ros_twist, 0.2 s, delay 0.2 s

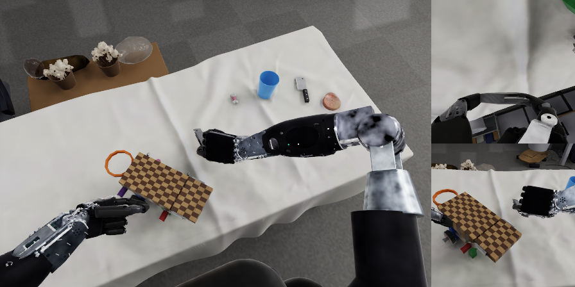R 436 -134 72, 65 11 -75, 16 95 27, 54, tips 28 2 146, 17 77 143, 2 26 75, -14 30 76, -32 34 79. L 317 70 169, -15 -94 -29, 52 18 -84, 18, tips -16 28 139, -5 69 135, 6 33 70, 22 35 69, 39 39 70. Camera 125 -7 764, 41 -18 -89, -39 -92 1

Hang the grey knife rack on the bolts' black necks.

right_twist: {linear: {x: 0.001, y: 0.015, z: 0.037}, angular: {x: 0.70, y: 0.77, z: -0.56}}
right_gripper: {position: 0.007}
right_thumb: {thumb_x: 0.000, thumb_y: 0.000, thumb_z: 0.000}
right_index: {index_x: 0.000, index_y: 0.000, index_z: 0.000}
right_middle: {middle_x: 0.000, middle_y: 0.000, middle_z: 0.000}
right_ring: {ring_x: 0.000, ring_y: 0.000, ring_z: 0.000}
right_little: {little_x: 0.000, little_y: 0.000, little_z: 0.000}
left_twist: {linear: {x: 0.057, y: -0.046, z: 0.081}, angular: {x: 0.39, y: -1.19, z: -0.17}}
left_gripper: {position: 0.023}
left_thumb: {thumb_x: 0.000, thumb_y: 0.000, thumb_z: 0.000}
left_index: {index_x: 0.000, index_y: 0.000, index_z: 0.000}
left_middle: {middle_x: 0.000, middle_y: 0.000, middle_z: 0.000}
left_ring: {ring_x: 0.000, ring_y: 0.000, ring_z: 0.000}
left_little: {little_x: 0.000, little_y: 0.000, little_z: 0.000}
